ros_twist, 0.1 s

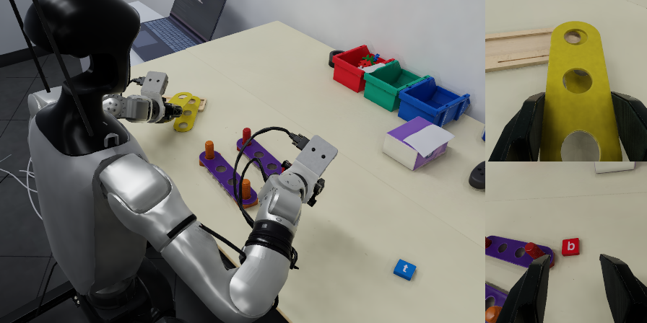R 338 -142 123, 81 38 -44, 26 -92 -30, 40. L 305 310 54, 73 43 -52, 54 -84 5, 51. Camera -188 -595 708, 49 61 -63, 78 -63 0

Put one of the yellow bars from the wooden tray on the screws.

right_twist: {linear: {x: -0.071, y: -0.103, z: 0.001}, angular: {x: -0.26, y: 0.00, z: 0.28}}
right_gripper: {position: 0.039}
left_twist: {linear: {x: 0.026, y: -0.121, z: 0.017}, angular: {x: -0.14, y: 0.05, z: -0.34}}
left_gripper: {position: 0.010}
